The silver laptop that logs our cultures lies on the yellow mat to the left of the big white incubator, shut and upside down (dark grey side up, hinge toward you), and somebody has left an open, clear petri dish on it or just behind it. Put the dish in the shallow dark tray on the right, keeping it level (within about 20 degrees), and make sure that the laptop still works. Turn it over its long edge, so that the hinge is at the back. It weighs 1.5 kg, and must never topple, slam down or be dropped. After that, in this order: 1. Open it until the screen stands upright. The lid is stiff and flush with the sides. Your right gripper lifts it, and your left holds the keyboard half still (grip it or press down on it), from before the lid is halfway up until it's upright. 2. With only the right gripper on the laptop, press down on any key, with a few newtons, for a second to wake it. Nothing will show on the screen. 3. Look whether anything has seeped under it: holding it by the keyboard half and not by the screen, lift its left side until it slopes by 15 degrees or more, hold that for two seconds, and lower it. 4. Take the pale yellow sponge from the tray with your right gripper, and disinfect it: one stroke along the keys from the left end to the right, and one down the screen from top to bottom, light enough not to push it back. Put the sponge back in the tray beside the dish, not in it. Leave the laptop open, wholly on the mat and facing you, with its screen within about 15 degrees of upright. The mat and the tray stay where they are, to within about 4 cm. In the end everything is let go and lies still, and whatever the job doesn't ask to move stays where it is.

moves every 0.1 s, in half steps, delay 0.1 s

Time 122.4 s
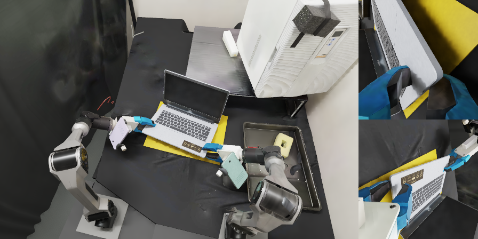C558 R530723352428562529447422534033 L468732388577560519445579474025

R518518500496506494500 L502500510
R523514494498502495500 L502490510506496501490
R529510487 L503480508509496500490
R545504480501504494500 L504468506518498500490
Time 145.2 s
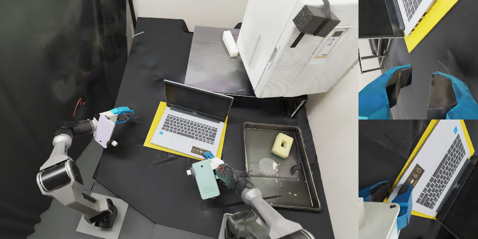C558 R533735347471579554467439571034 L441720400563554555460584464029

R512486535508502497500
R508482529508502497500
R507480521510502498500
R510470507511502496500
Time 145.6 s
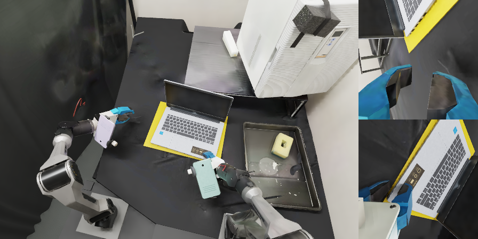C558 R533735347471579553467439572034 L441720400564554555460584464029

R514464494509502495500
R529448487508502497500
R537438483
R527456486
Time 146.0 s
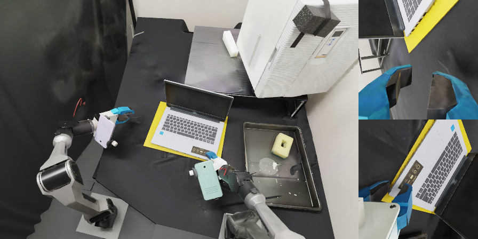C558 R536730346473578557467437570034 L441720400564554555460584464029

R508480488
R497496492
R495498496
R495496497
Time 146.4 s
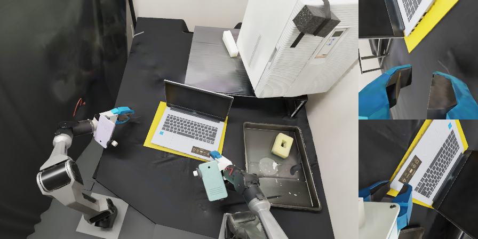C558 R539727345474577558466437569034 L441720400564554555460584464029

R495496497
R495496497
hold
hold
